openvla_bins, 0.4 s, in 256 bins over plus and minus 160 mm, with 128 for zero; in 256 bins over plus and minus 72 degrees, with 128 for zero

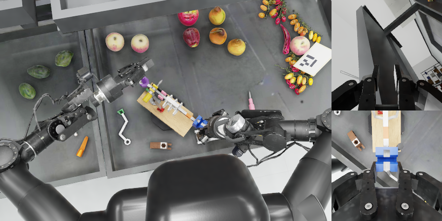R 137 55 1089, -27 1 96, 64 -75 19, 37. L -55 -146 927, 80 -58 13, -37 -31 88, 27. Camera 1314, 0 -23 -97

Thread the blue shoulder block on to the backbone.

122 123 129 128 128 128 0 128 128 128 128 128 128 78
